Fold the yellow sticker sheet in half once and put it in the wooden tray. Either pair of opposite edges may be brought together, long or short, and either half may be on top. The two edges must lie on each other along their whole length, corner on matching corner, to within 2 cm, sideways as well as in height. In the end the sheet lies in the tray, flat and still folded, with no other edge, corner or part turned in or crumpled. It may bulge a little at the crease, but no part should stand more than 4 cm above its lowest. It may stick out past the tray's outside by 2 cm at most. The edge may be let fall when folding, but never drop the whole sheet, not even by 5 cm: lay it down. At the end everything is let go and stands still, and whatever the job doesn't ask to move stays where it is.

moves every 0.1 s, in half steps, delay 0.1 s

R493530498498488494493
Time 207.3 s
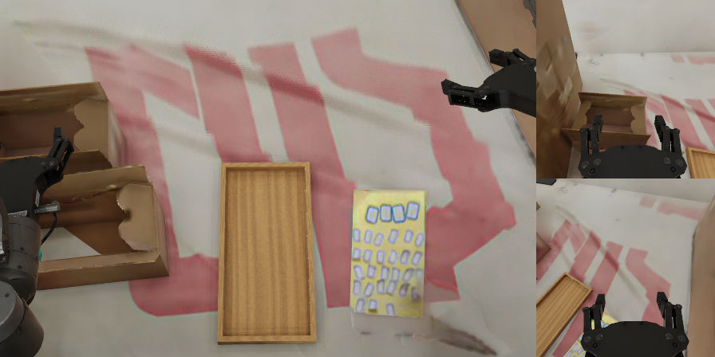C566 R563679369455558568583499556072e588673252 L425684348486531594599496516073e456674208

R486560495495478489493
R489564491492480489495
R486564491493478488492
R484570492494474485492
R490564493493480488495e543486515
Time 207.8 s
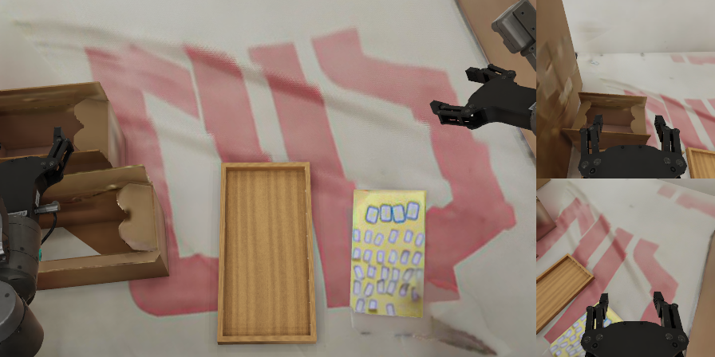C566 R559692368450564558572494569062e594672254 L425684348486531594599496516073e456674208

R488560494493480488492e544484520
R487570489492474486492
R487562492492478489495
R489560495493480488492
R485568493494474485493
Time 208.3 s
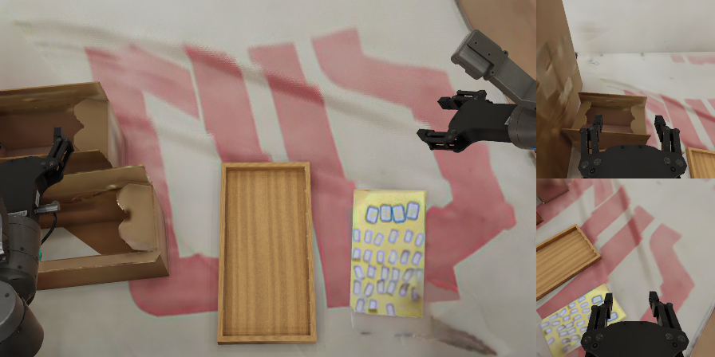C566 R556707366447573544556491582051e602669259 L425684348486531594599496516073e456674208

R487560492493478488495e522484534
R488560494495480489491e520482535
R488568494495476486492
R488560494493478488495
R489558495493478488492
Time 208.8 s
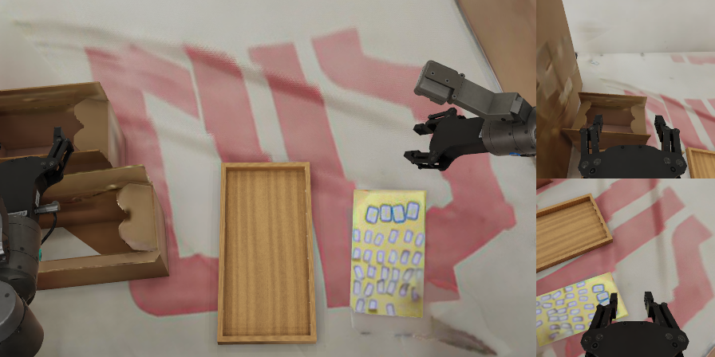C566 R553723364448580530537490592038e604665267 L425684348486531594599496516073e456674208

R486566495494476485493
R490560493493480488495
R485558493493478490493e487484547
R488564494493476488493e482482553
R495554496495480486495
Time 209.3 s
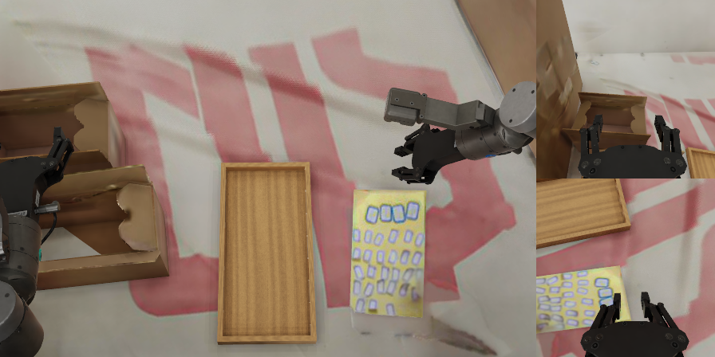C566 R549738363452586516517491598027e601663277 L425684348486531594599496516073e456674208

R495546496496486491500
R492540499496490495500
R495538496496492495500
R496530498499494496500
R496524498498494497500
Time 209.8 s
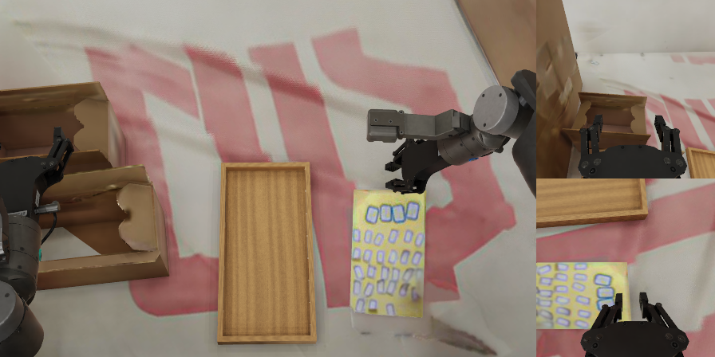C566 R548748362457590508505493600024e595660285 L425684348486531594599496516073e456674208

R496518498
R497514500499496498500
R497514500
R497512500500496497500
R497512500
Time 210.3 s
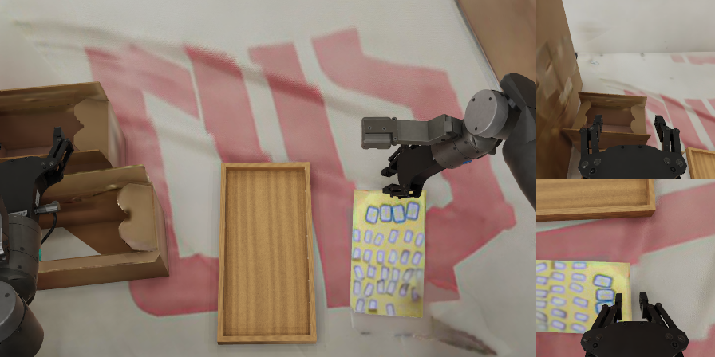C566 R548753362458591506502494600024e592660288 L425684348486531594599496516073e456674208

R497512500499498498500
R499508498
hold
hold
hold
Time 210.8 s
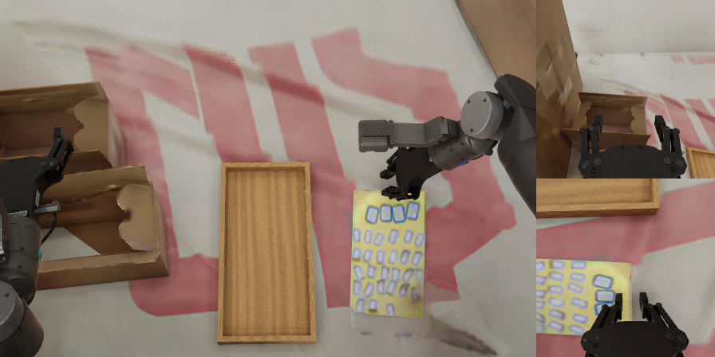C566 R547754362459591505501495600024e590659289 L425684348486531594599496516073e456674208

hold
R500506500
R503510500
R504512499
R503508500
R503508500
R503510500
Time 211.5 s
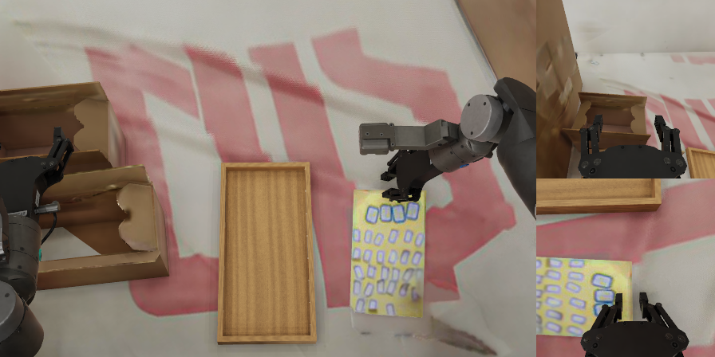C566 R548756362459591505500495600024e589659290 L425684348486531594599496516073e456674208

R504512499
R502508499
R500508500
R500510500
R500510500
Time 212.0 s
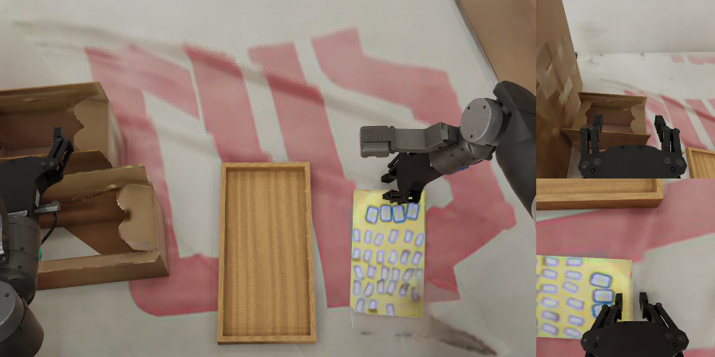C566 R549759362459591505500495600024e588658291 L425684348486531594599496516073e456674208

R500510500
R500510500
R500510500
R500500500
R500500500
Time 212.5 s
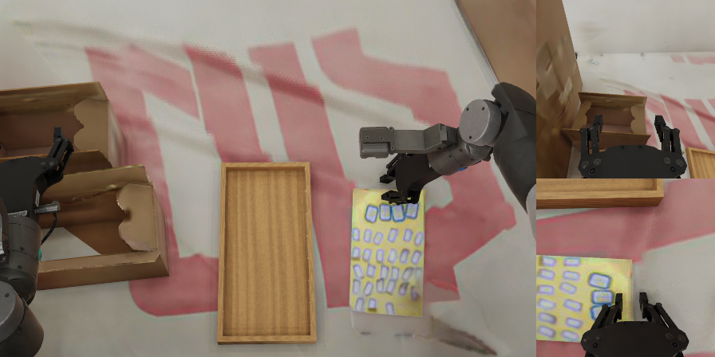C566 R548760362459591505500494600024e585657293 L425684348486531594599496516073e456674208

hold
R503502498
R502504499500500500488
R502506499500500500488
R502506499500500500480
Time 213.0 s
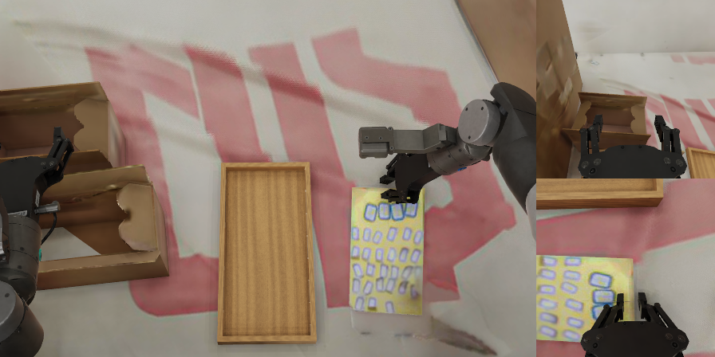C566 R548760362459591505500494600017e585657293 L425684348486531594599496516073e456674208

R502504499500500500486
R502502496500500500493
R500502497500500500493
R503502498499500498493
R503502498
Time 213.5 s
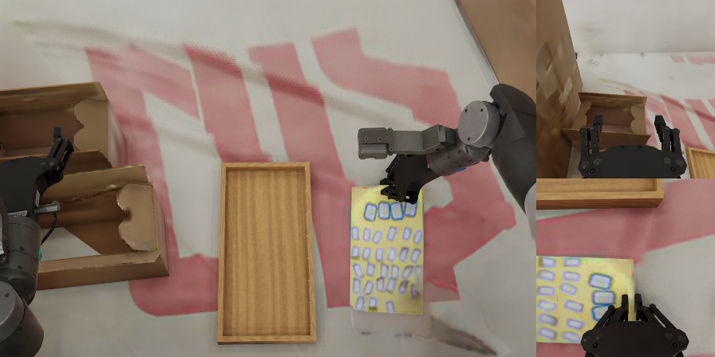C566 R548761362458591506500494600009e585657293 L425684348486531594599496516073e456674208

hold
hold
hold
R502482499
R502462499
R501422504514500499493
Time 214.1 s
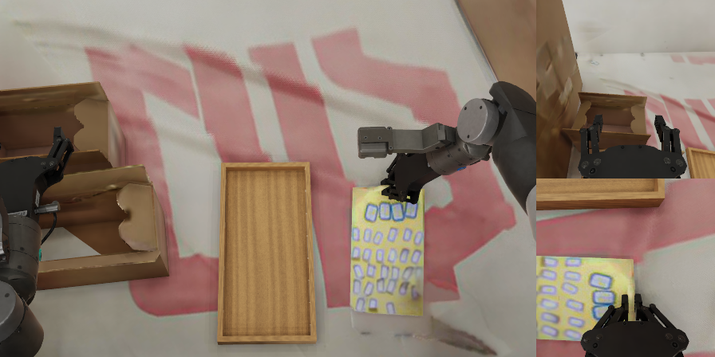C566 R548759362459591505500495600009e588658291 L425684348486531594599496516073e456674208

R500396503528498497493
R495378496535496497493
R491376494535496497493
R492380496533496498493
R490380497532496496493
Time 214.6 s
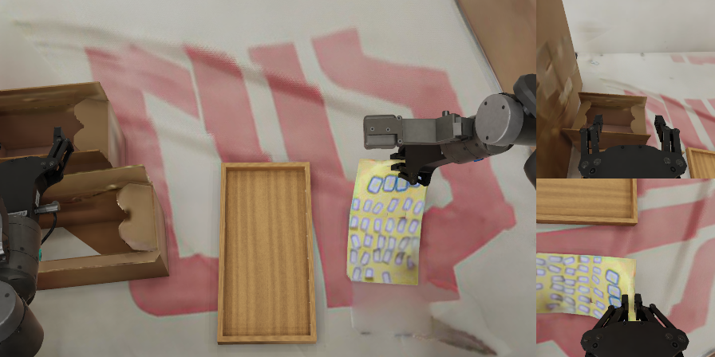C566 R548733362462589525499472596009e606661275 L425684348486531594599496516073e456674208

R488380494534496495493
R480378490534496495493
R475384486532496496493
R471386487532496496493
R483432490520498497493
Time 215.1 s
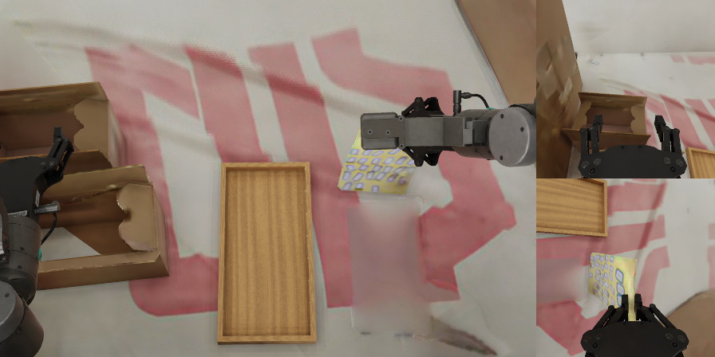C566 R544703361465580549495446584009e616659267 L425684348486531594599496516073e456674208

R492476493507498500493
hold
hold
hold
hold
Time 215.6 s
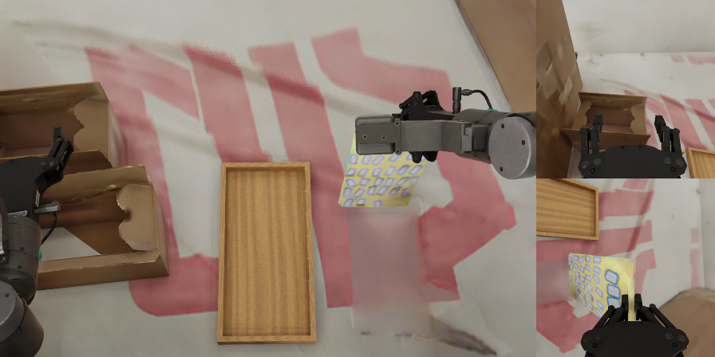C566 R542698360465577553494442581009e618658266 L425684348486531594599496516073e456674208

hold
hold
hold
hold
hold
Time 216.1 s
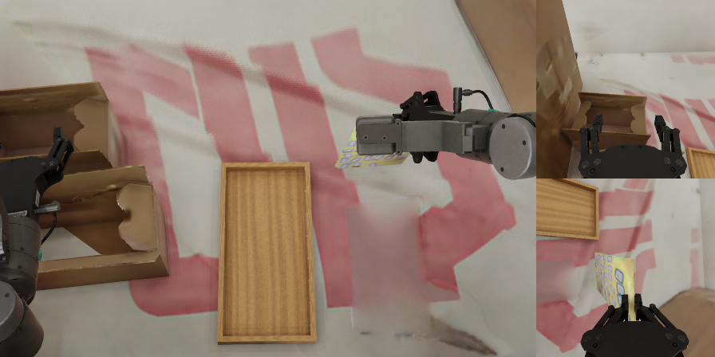C566 R542698360465577553494442581009e618658266 L425684348486531594599496516073e456674208

hold
hold
hold
hold
hold
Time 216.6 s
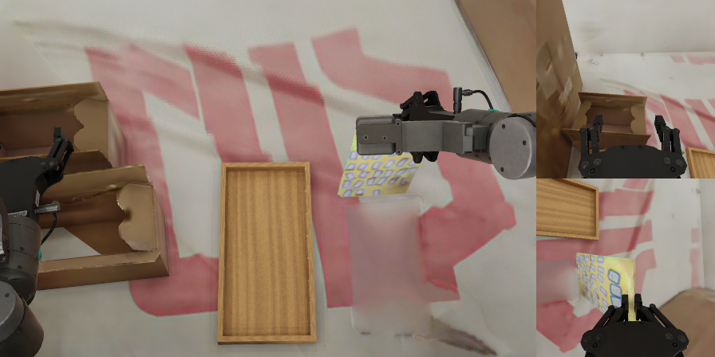C566 R542698360465577553494442581009e618658266 L425684348486531594599496516073e456674208

hold
hold
hold
hold
R469500498
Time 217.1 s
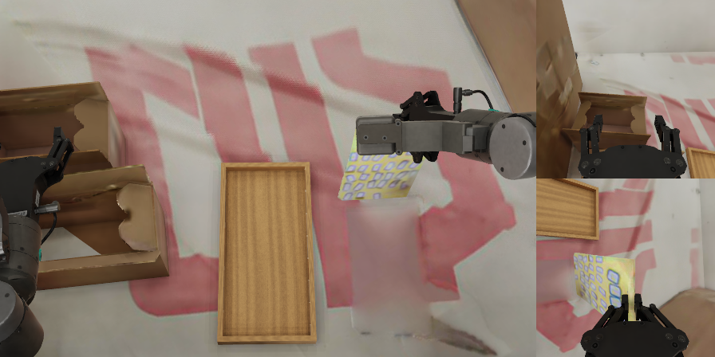C566 R542698360465577553494442581009e617658266 L425684348486531594599496516073e456674208

R440500496
R419498494
R446498497
R446498497
R438500496
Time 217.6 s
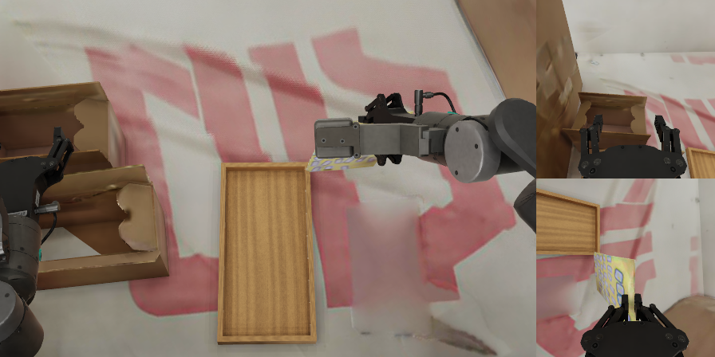C566 R530697359465577553494441581009e610661271 L425684348486531594599496516073e456674208

R420500492
R446500497
R446500497
R439502498
R420502492501500502493
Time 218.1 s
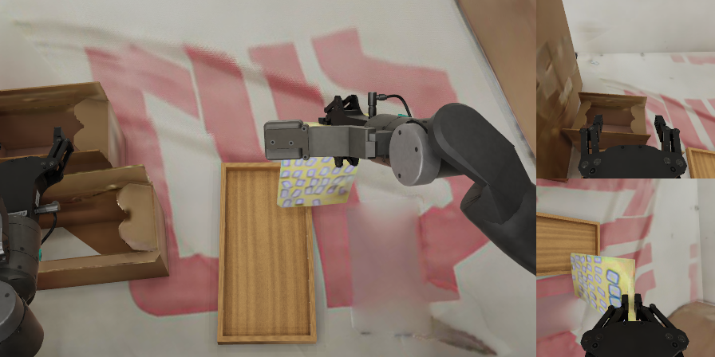C566 R516698358465577554495441581009e600664276 L425684348486531594599496516073e456674208

R448500496
R449510498
R441522501
R439524495
R466534478
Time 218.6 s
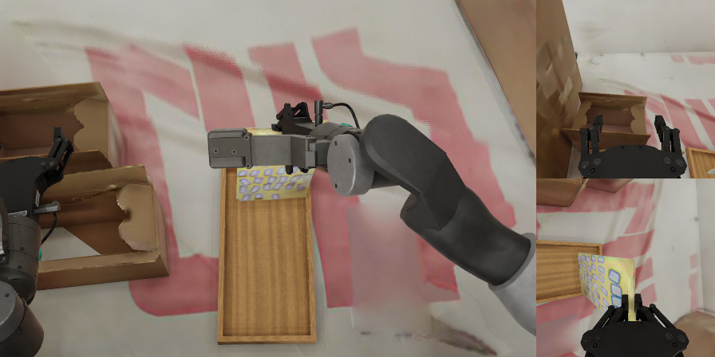C566 R501700357465576554495441580009e589666278 L425684348486531594599496516073e456674208

R486546461
R496550436
R497538428
R499524444
R500528446
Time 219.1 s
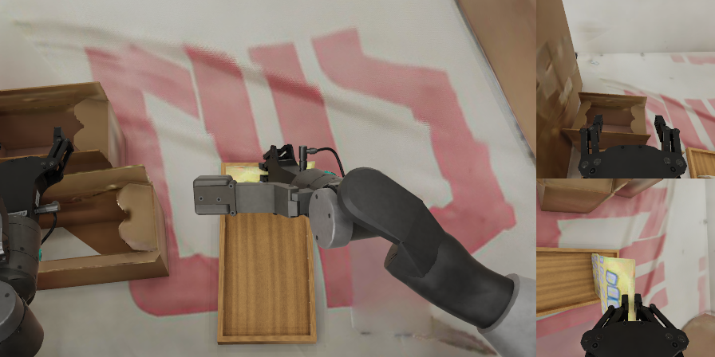C566 R498709346465576554495441580009e588669270 L425684348486531594599496516073e456674208

R500532443497500500492
R499534441494500499493
R500536448492500499493
R497544445490498500493
R497544445490498500493e495510452
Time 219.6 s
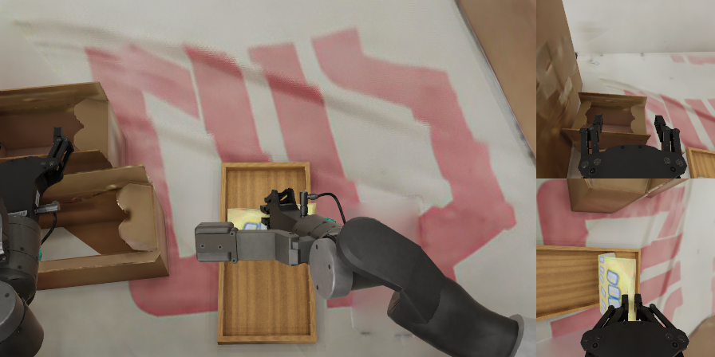C566 R498717333465579551495444583009e591671262 L425684348486531594599496516073e456674208

R498552450487498499493e491510454
R499558454484500499493
R502556459484500499493
R500536473490500500492
R499530481493500500493
